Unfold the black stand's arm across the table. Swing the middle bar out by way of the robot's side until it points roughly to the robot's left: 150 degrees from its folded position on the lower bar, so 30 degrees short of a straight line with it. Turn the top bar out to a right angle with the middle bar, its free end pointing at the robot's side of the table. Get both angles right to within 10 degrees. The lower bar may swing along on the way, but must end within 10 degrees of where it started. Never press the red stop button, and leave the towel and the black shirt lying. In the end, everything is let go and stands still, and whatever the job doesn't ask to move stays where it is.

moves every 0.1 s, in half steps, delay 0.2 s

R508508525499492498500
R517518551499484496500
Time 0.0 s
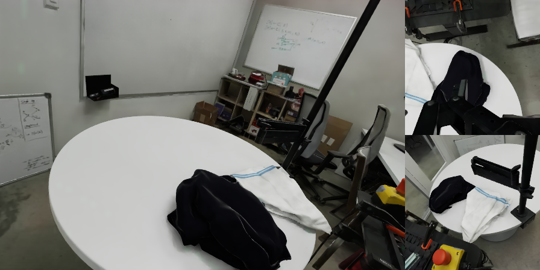C524 R547469310518597482430500429088e646390278

R534536599498470492500
R548550636497460490500
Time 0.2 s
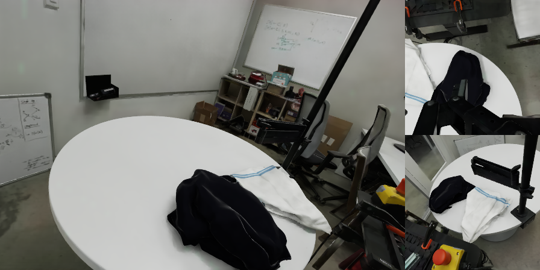C524 R548469311518597482431500428088e646390278

R556560659497452488500
R558566669496450486500
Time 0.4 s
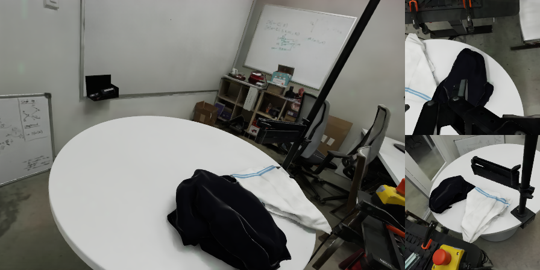C524 R550471317521596484436501423088e645390280

R558568667496448486500
R555566663496446486500
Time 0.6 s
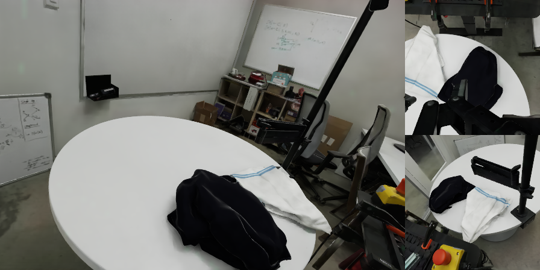C524 R555476329525596486445502416088e642390283

R553566662497446488500
R551564662497446488500
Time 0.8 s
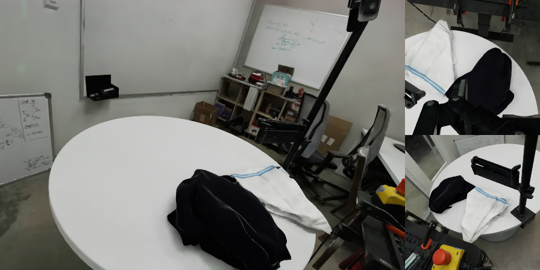C524 R560482342530595489456503410088e638390287

R553566662497446488500
R555570661496446486500
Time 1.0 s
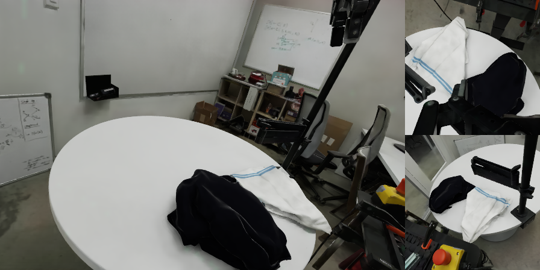C524 R565487353534594493469504405088e635390291

R556574661496446486500
R558578659496446486500
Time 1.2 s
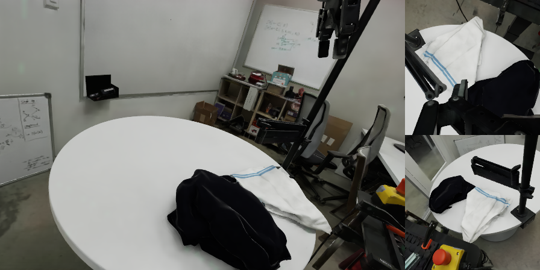C524 R570493365537593497482504402088e632391295

R559584656496446486500
R561588654496446486500
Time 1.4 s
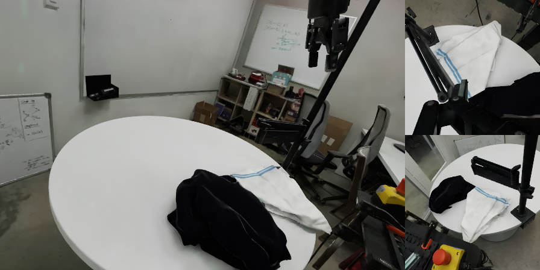C524 R575499377540591502495504400088e628392299

R563596647496446486500
R566602642496446486500
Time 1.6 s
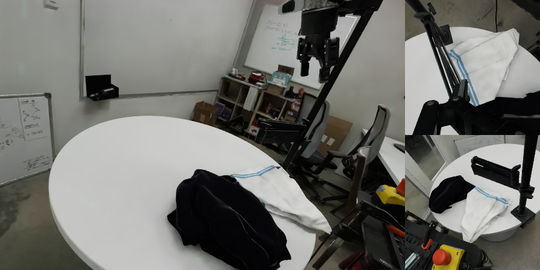C524 R580506388543590507508504400088e625394304

R566606625497454488500
R565606613497460490500
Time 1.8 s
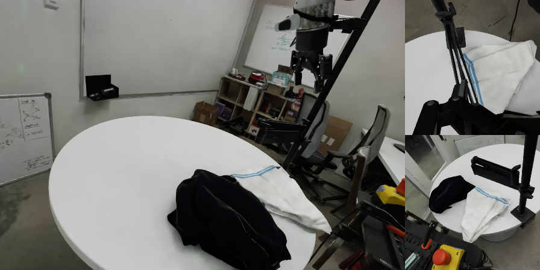C524 R584511396544589511518503402088e623395308

R557600591498474492500
R548592574498484494500
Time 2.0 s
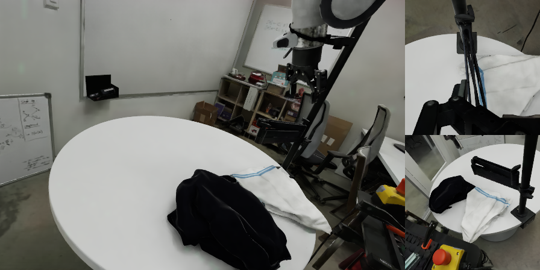C524 R591521407545588517532501405088e620399315

R536574557499490498500
R526558545501494498500
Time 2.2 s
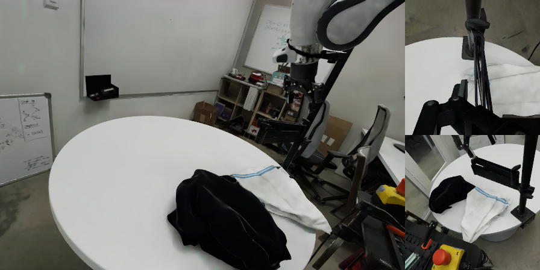C524 R596530413545587519538500407088e618402320

R512532532
R504512524
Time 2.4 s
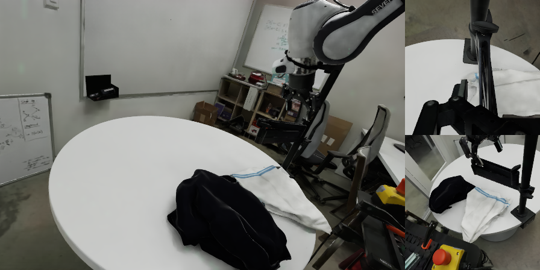C524 R599536416546587519539500408088e617404324

R499500519
R496494518
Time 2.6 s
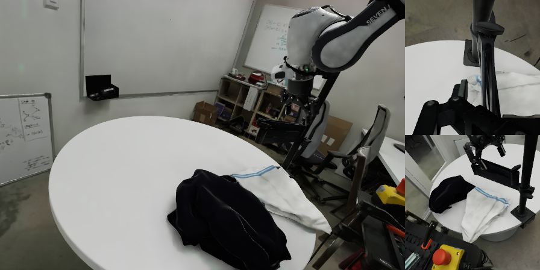C524 R601539417546587519540499408088e616406326

R498494515
R499496511
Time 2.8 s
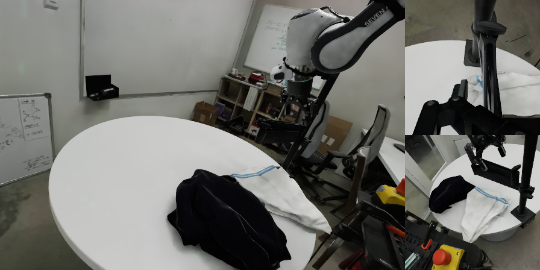C524 R601539417546587519540499408088e615406327

R502500506
R501502504
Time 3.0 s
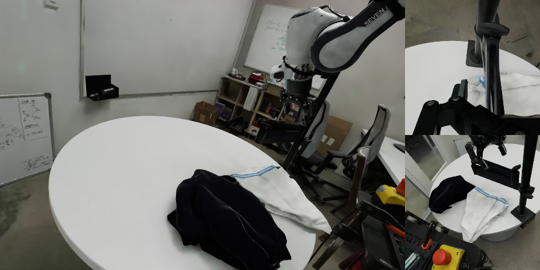C524 R600539418546586520541500409088e615406327

hold
hold
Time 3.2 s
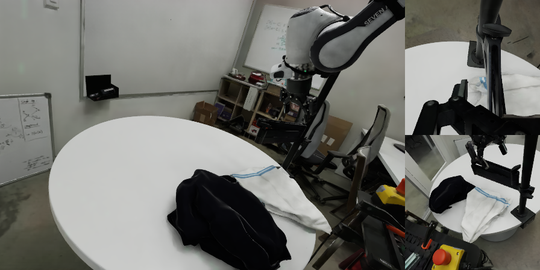C524 R600538419546586521541500409088e615406327

hold
hold
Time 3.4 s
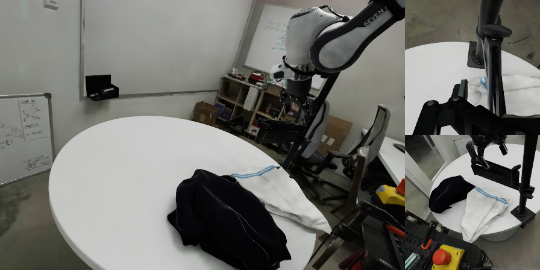C524 R600538419546586521541500409088e615407327

hold
hold
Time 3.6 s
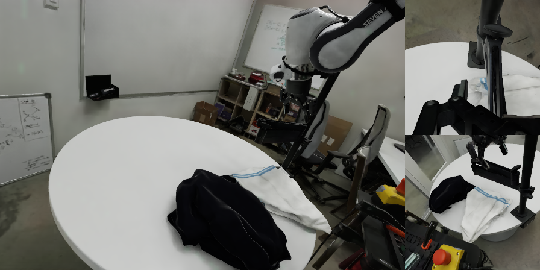C524 R600539419546586521541500409088e615407327

R510518506498500501460
R522538515498500501460
R525546518498500501460
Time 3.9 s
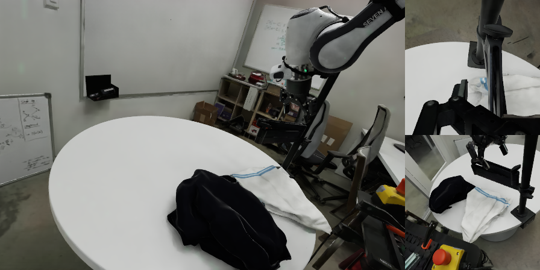C524 R600539419546586521541500409086e615407327

R525548518500500500460
R516530514500498500460
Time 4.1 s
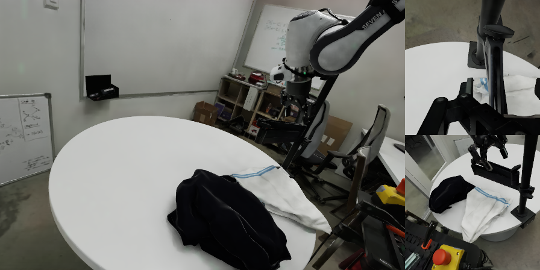C524 R601540420546586520541500409075e615407328

R506514509500498500460
R507502496502504499460
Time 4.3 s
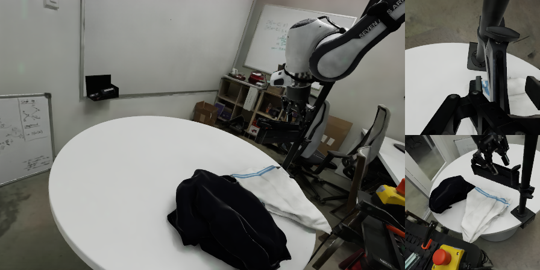C524 R604545421545587520541500409052e615409330

R511496485502508499463
R523494461502518499472
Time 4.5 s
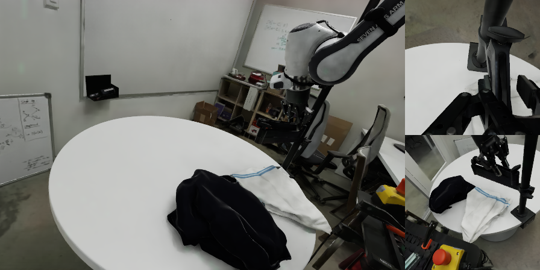C524 R604546421545587520541500409033e615410332

R539496434499528498481
R549496396497546497482
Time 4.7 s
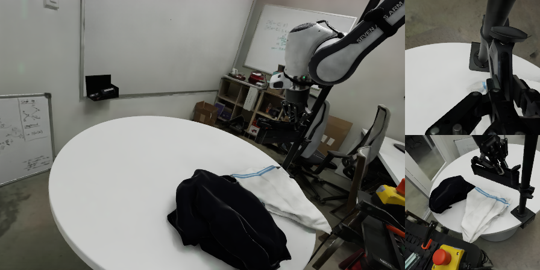C524 R604546422545587521541501409019e615410332

R563496360495562497482
R562496316493582496490
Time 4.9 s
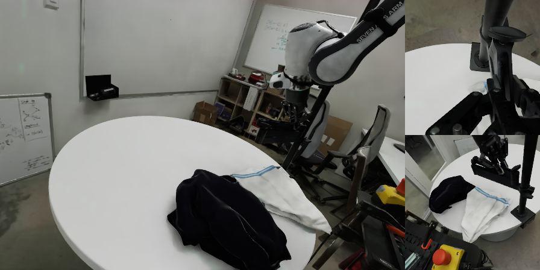C524 R604546422545587521537503407018e615410332

R555494281489598497490
R531496262490608503490
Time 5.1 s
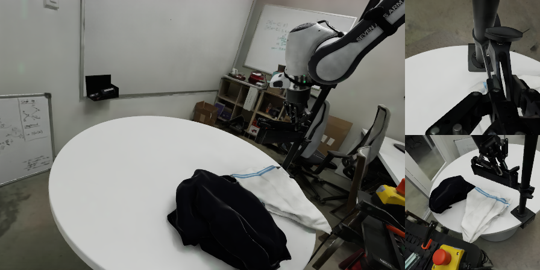C524 R605546419546587517527505404019e615410331

R506496254490612509490
R475496254493612514490
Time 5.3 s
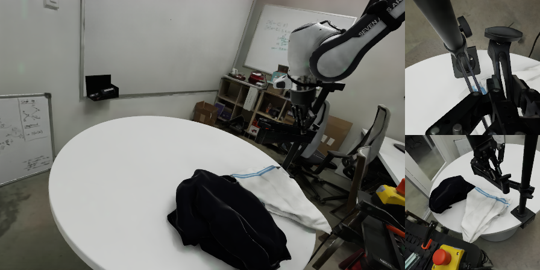C524 R608546414548587510512505401019e615409330

R449496255497612519490
R418496265502610522490
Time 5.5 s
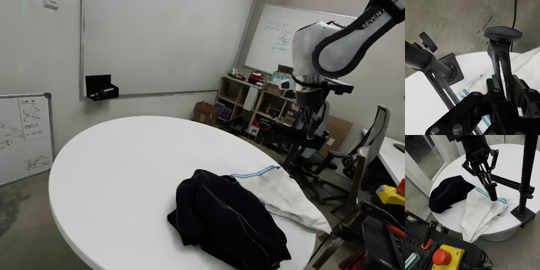C524 R609546401546589495482504402019e617406327

R394496276504610524490
R371496300508608523490
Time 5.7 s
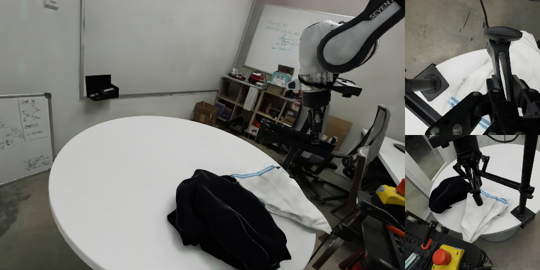C524 R608546390539591486457504410019e619403323

R352496322514606523490
R340496345518606520490
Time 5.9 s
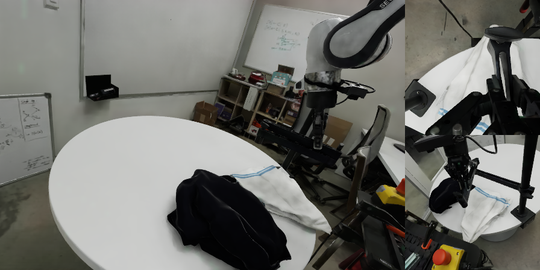C524 R604546380530593479436503423019e622400320

R330496364522606519490
R324496381524604514490
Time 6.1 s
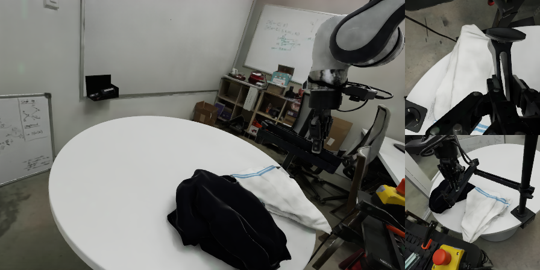C524 R597546371521595476419503442018e623398316

R323494391526604512490
R321494406525602508490
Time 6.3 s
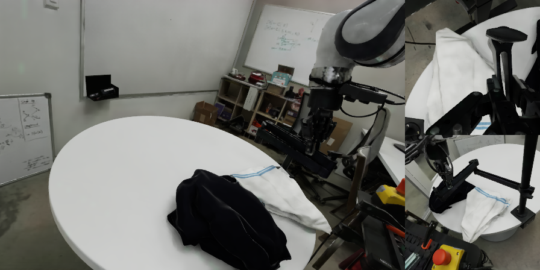C524 R588547365512597477407503464018e624397312

R320494419524602506490
R316494436523602500490
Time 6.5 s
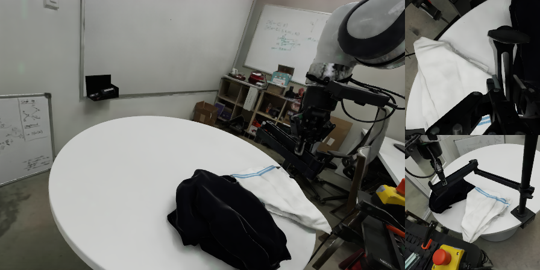C524 R577547361505598483401503488018e623396309

R315494447518600499490
R346494449512576497490
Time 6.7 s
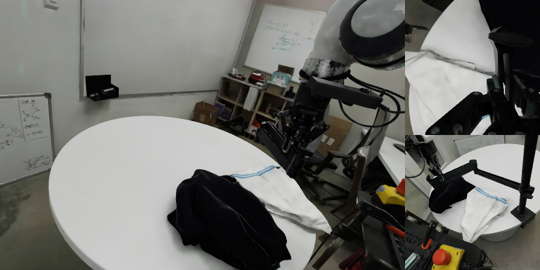C524 R568547359500600490401502512018e620396308

R342492458508574498490
R339492468506572498490
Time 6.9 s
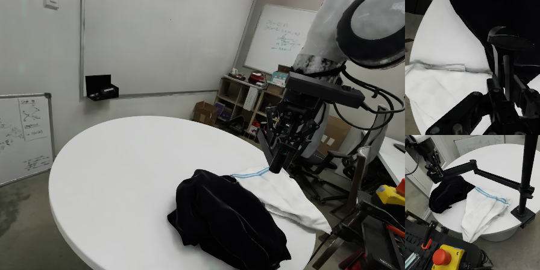C524 R559547359500600496406501533018e617397308

R343492471502564499490
R350492471500556500490
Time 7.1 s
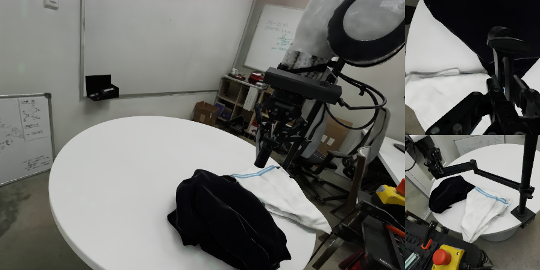C524 R553547361500600500412500548019e613399308

R376492462498538501490
R395492453497524503490
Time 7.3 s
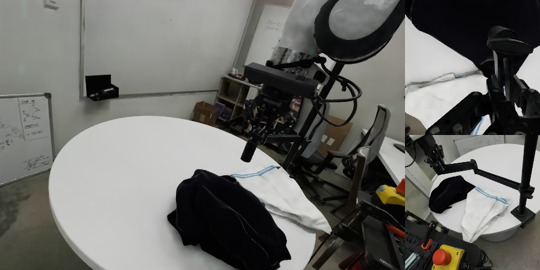C524 R547547363501600501421500561019e609400309

R435494455497504503490
R465494462497490505490
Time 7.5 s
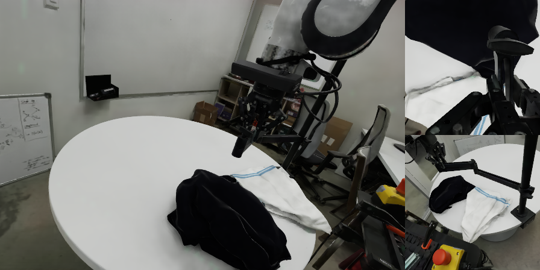C524 R543547365502600501426501567019e607402310

R483494467497482505490
R499494473497478505490
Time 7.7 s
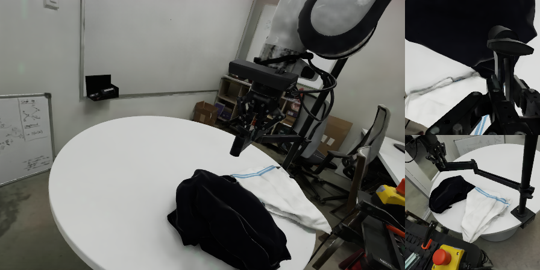C524 R543547365502600501427501568019e606402310

R500492475497482505490
R500492475497488505490
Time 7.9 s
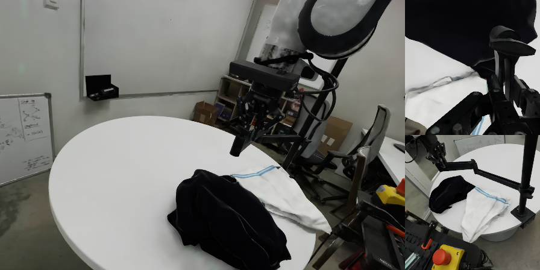C524 R543547365502600501424501565018e606402310

R500492475497492503490
R502492475497496503490
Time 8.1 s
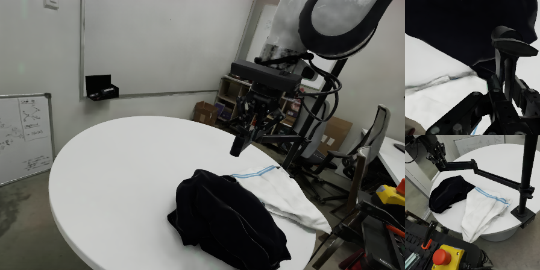C524 R543547365502600501422501562018e607402310

R502492475497496503490
R502492475497496503490
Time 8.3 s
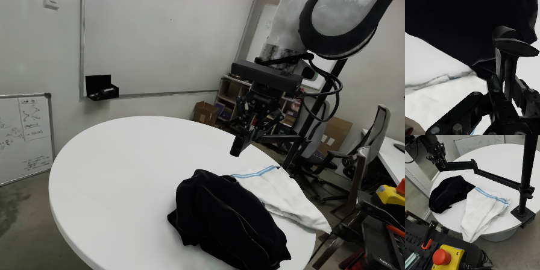C524 R543547365502600501421500562018e607402310

R502492475
R502492475
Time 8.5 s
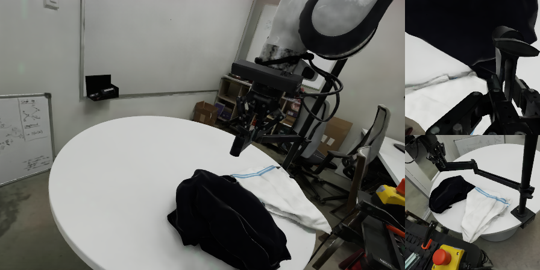C524 R543547365501600501421500561018e607402310

R502492475
R502492475
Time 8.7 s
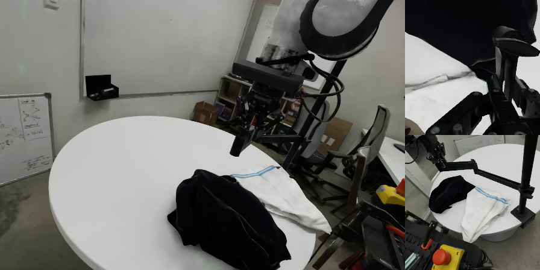C524 R543547365501600502420500560018e607402310

R502492475
R502492475
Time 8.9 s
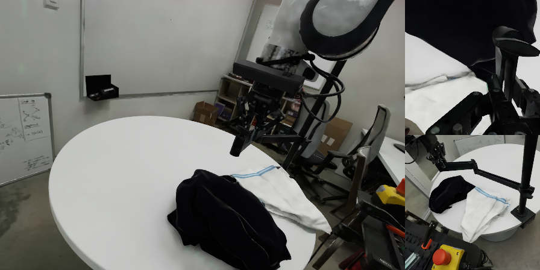C524 R543547365500600502420499560018e607402310

R502492475
R506494490496504501540
R510496508496506501540
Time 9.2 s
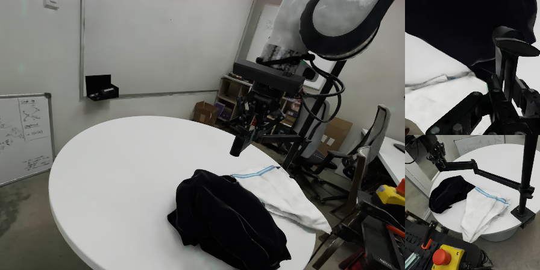C524 R543547365500600502420499560018e607402310

R538496544496506501540
R572498585498506499534
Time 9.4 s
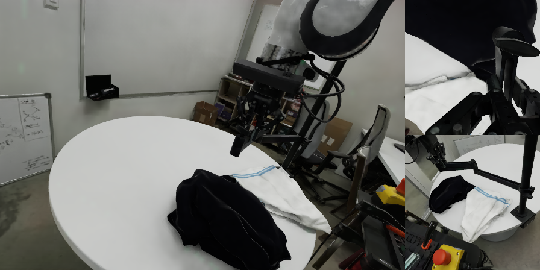C524 R543547365500600501420499560023e607402310

R602500620499506498525
R617500639499506498516
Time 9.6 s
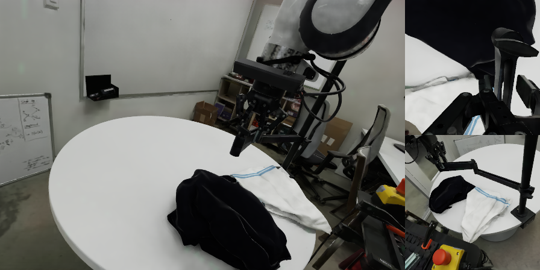C524 R544547366499600500420499560041e608402310

R608498612499506498507
R593500579
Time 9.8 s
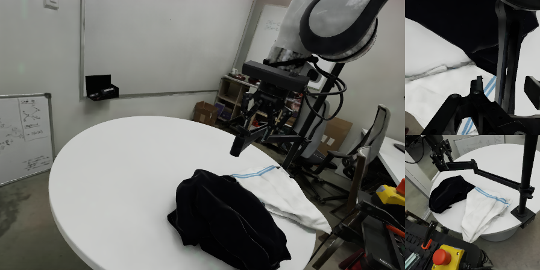C524 R551547374499600501420499561058e610402313

R574502528
R562500492
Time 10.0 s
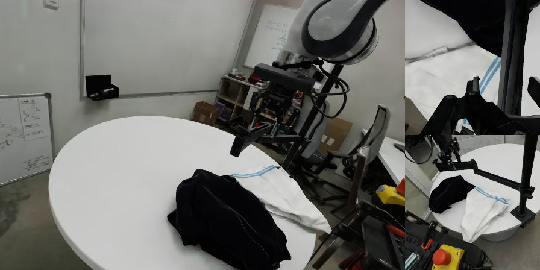C524 R559546383499600501421499561062e612402316

R565500454499512496500
R571498432503524495500
